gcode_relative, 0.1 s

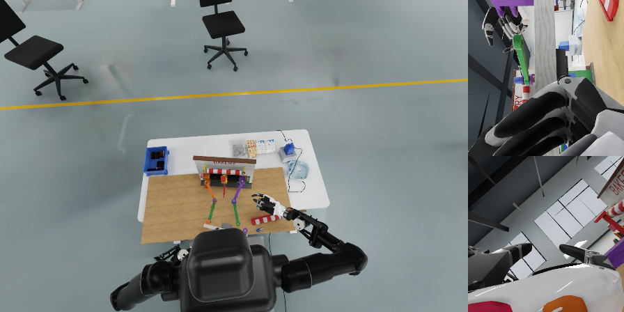R 337 -128 292, 19 90 40, 74 13 -66, 31, tips -25 118 189, -26 169 196, -32 130 140, -50 131 137, -69 135 136. L 220 55 141, 72 -69 12, 15 -1 -99, 23, tips 25 125 189, 26 170 194, 33 132 138, 50 134 137, 68 137 134. Camera 8 -25 1314, 49 -1 -87, -2 -100 0

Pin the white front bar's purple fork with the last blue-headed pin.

T1 G91 G1 X0.0 Y0.0 Z0.0 A0.0 B0.0 C0.0 S36.7
T2 G91 G1 X0.3 Y0.1 Z-1.6 A0.0 B0.0 C0.0 S0.0
